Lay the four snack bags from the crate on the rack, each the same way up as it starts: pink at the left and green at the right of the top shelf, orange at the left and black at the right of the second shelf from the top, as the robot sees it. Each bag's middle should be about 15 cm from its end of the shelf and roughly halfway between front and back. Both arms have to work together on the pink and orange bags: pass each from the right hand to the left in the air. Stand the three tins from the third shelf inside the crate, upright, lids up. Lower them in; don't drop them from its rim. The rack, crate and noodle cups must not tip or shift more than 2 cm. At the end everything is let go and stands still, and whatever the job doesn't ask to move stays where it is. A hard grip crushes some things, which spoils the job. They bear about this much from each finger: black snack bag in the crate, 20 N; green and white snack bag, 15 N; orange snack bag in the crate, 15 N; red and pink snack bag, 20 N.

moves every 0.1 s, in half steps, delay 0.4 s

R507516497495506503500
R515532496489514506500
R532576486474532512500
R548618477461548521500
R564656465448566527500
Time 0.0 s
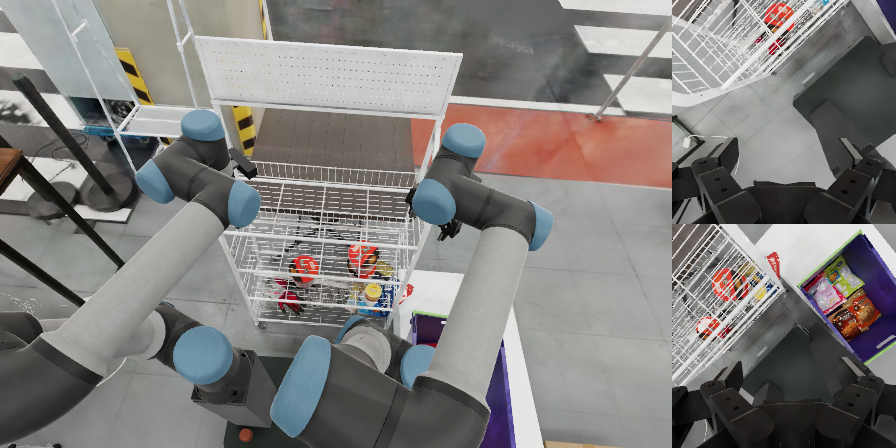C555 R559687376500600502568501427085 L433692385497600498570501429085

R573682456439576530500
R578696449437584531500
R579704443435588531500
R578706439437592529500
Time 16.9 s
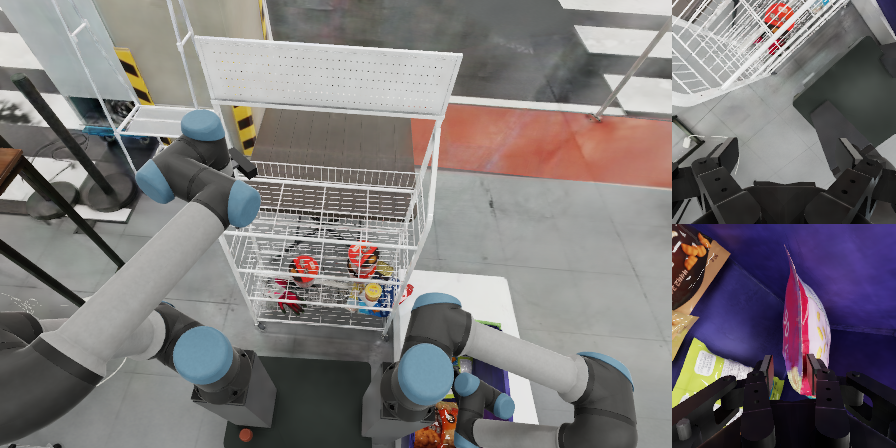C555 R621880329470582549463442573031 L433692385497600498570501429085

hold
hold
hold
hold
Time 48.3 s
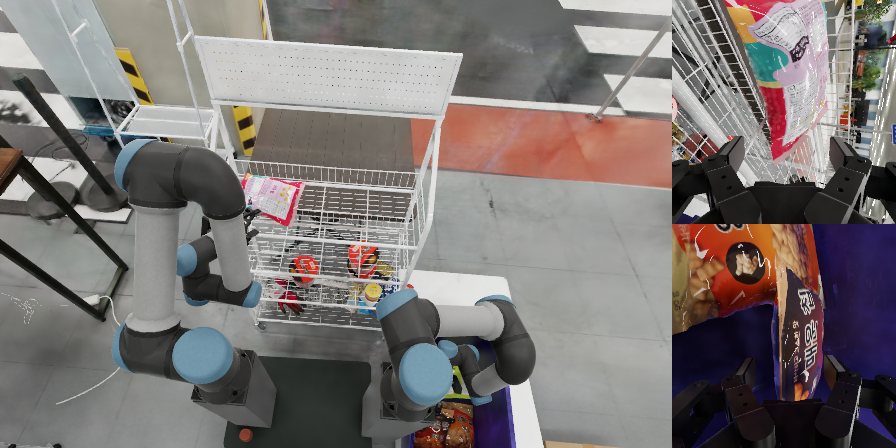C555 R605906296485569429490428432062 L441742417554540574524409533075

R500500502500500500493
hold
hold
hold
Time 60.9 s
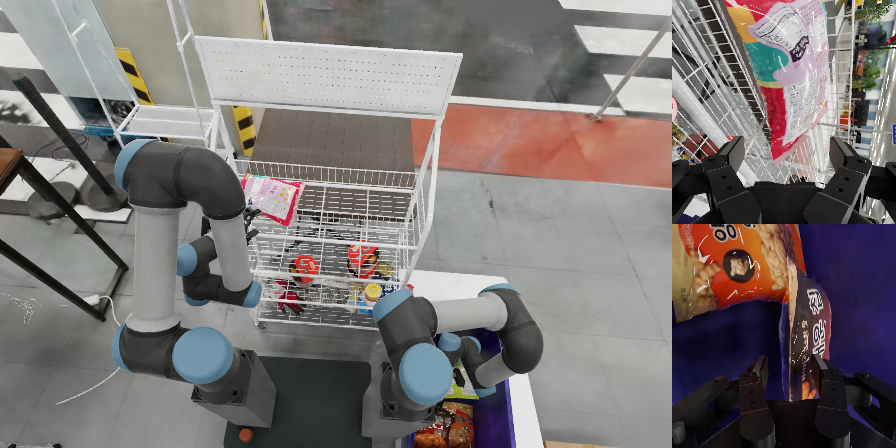C555 R606895300484569429491428431040 L441742418554540574524409533075

hold
hold
hold
hold
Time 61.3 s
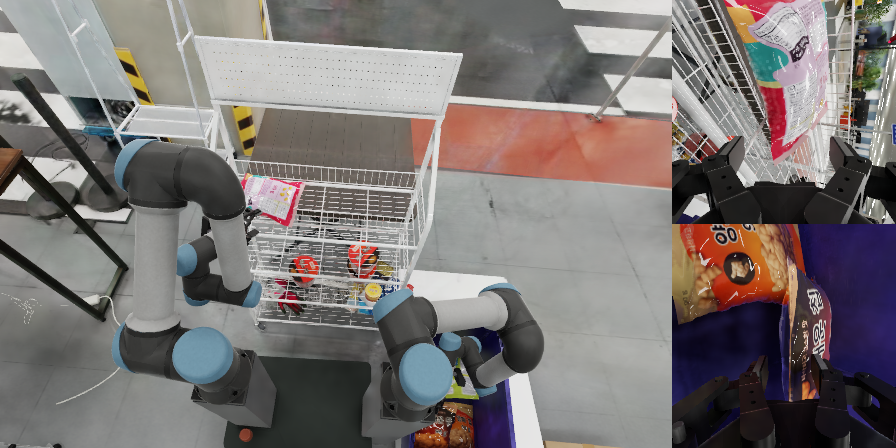C555 R606895301485569430491428431040 L441742418554540574524409533075

R503488507504496503500
R508474515505490507500
R519434539514474516500
R528398561523460524500
R531362581528444528500
R531338595534434531500
R521320604532426527500
R511312609533420523500
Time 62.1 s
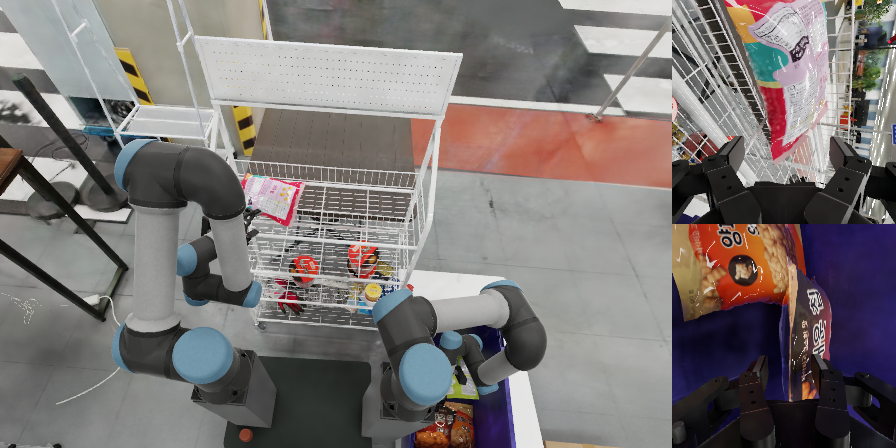C555 R607891303486571431495430429040 L441742418554540574524409533075

R488308607530418516500
R470308607529418510500
R445312601526418502500
R425314596525418498500
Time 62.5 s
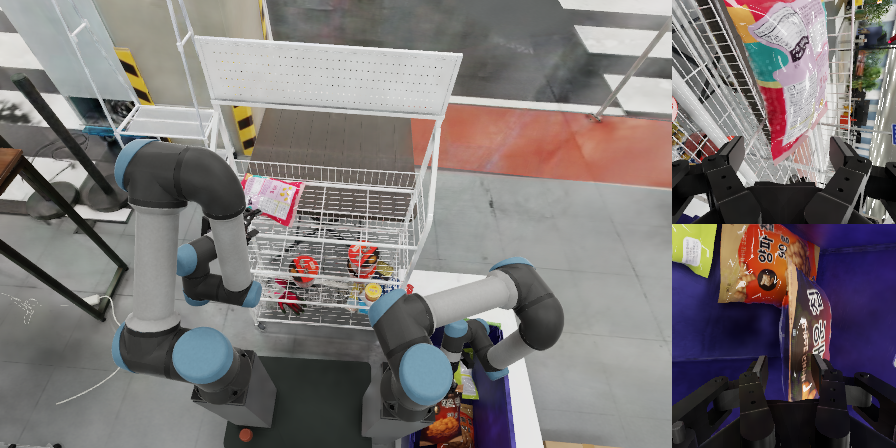C555 R611873313494578438522440423040 L441742418554540574524409533075

R404320589523418491500
R389324583524416489500
R376330577522412485500
R366336572522408485500
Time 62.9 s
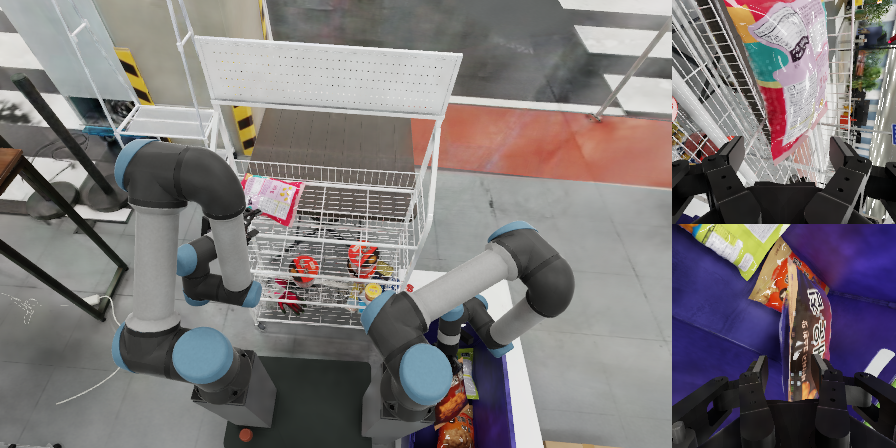C555 R609850326509585448550451429040 L441742418554540574524409533075

R358340562520400485500
R351344555516396484500
R342350546514388484500
R335356537512382484500
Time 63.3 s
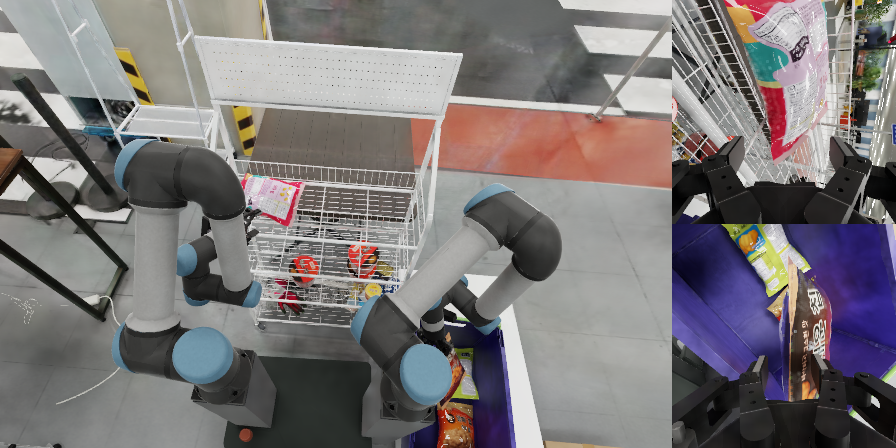C555 R597829337529589464570455445040 L441742418554540574524409533075

R334368528515378482500
R333378522515376482500
R336394527519376481500
R338408531523376481500
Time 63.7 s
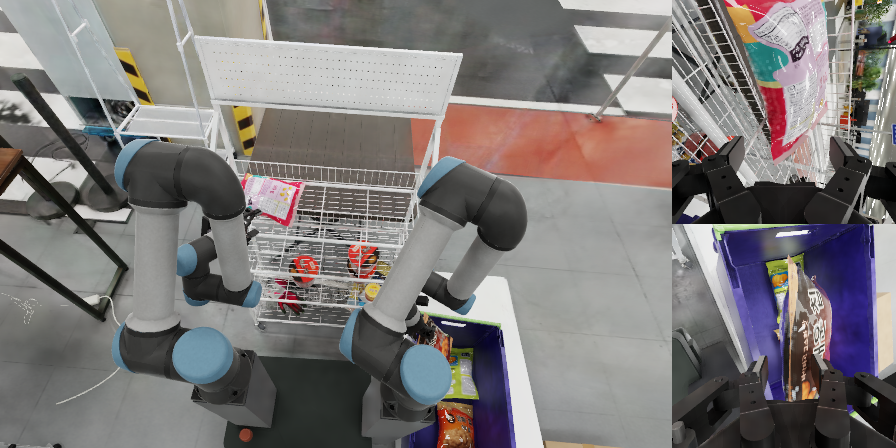C555 R579810345545588487585453476040 L441742418554540574524409533075

R338428545527376484500
R336442555530376486500
R344466570530378488500
R353484582530382488500
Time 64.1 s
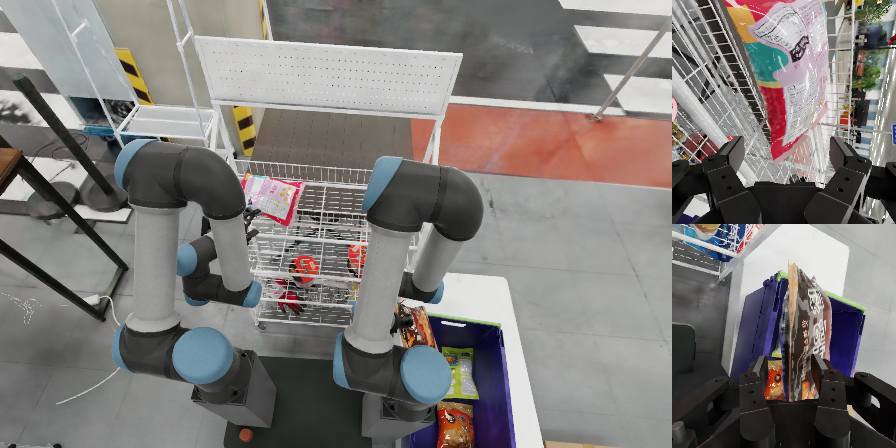C555 R559795349551584518583447516040 L441742418554540574524409533075

R385506609531396484500
R414520633533408481500
R459538660538428477500
R496550679542444478500
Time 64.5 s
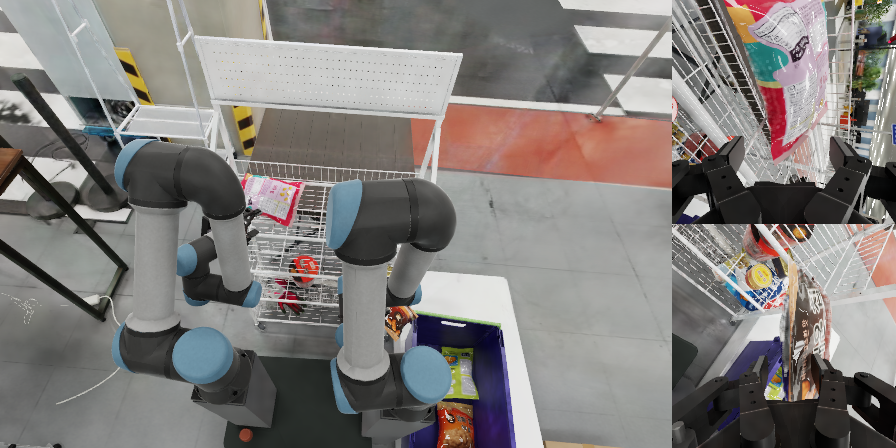C555 R540788355537578551563439548040 L441742418554540574524409533075

R529564690543458480500
R550574695543466482500
R556576686538474485500
R556578674532482488500
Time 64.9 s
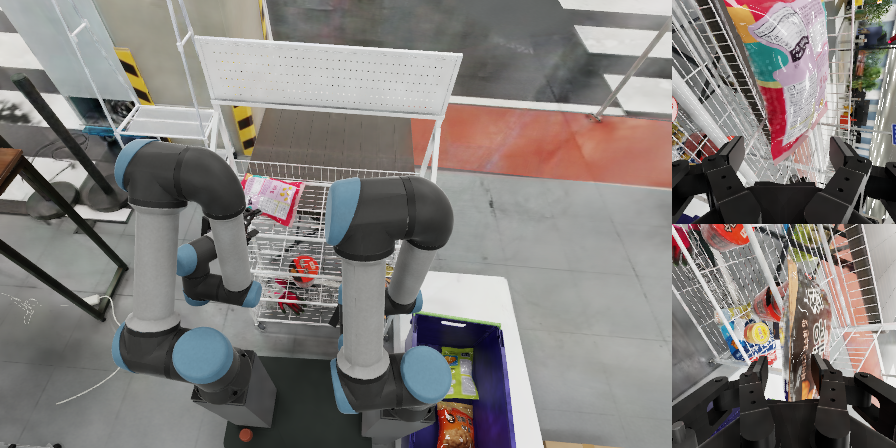C555 R528790371517567572537428559040 L441742418554540574524409533075

R543570648522488491500
R532562626513494494500
R522558600507496497500
R515554581
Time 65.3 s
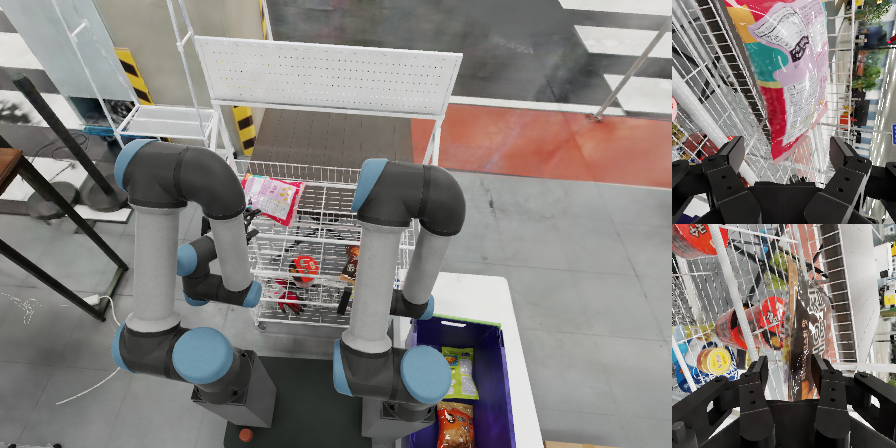C555 R532798394509553584523416550040 L441742418554540574524409533075

R509548560
R508544544
R504532527
R504524515
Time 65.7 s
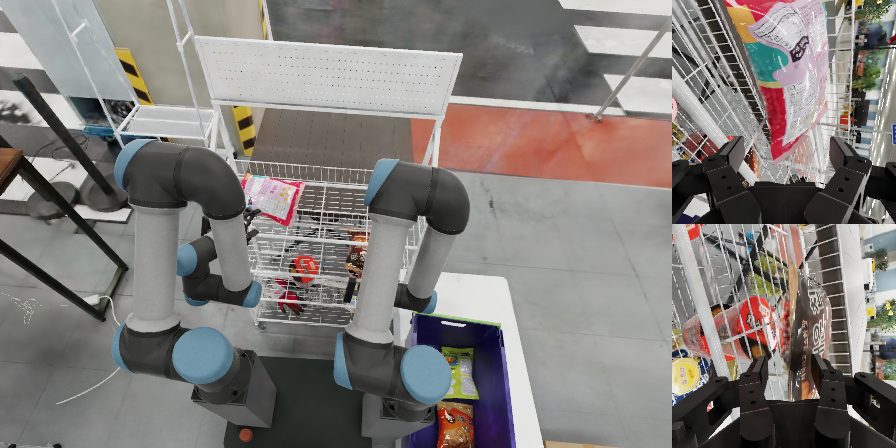C555 R536805410507546588519412544040 L441742418554540574524409533075

R501516508
R502510502
R500508500
R500506500
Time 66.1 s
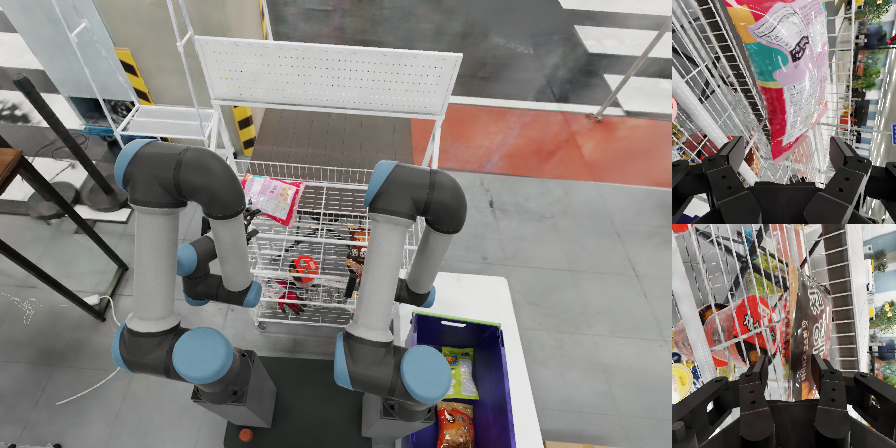C555 R537810416507546589518412544040 L441742418554540574524409533075

R500506500
R500504500
hold
hold
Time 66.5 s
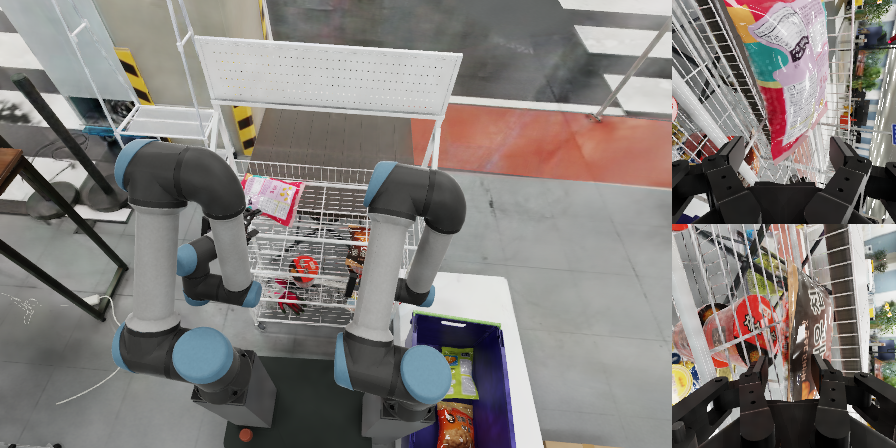C555 R537811416507546589518412544040 L441742418554540574524409533075

hold
hold
hold
R500498500500500500512
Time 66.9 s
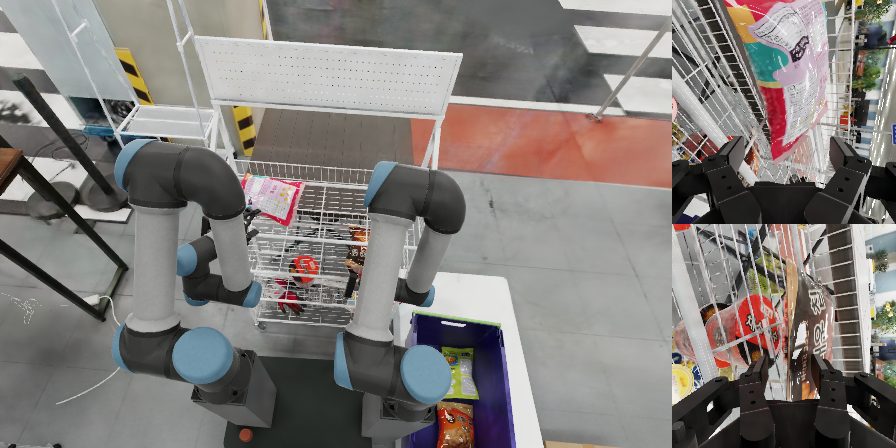C555 R537812416507546589518412544040 L441742418554540574524409533075

R500498500500500500512
R500498500500500500512
R500498500500500500512
R500498500500500500506
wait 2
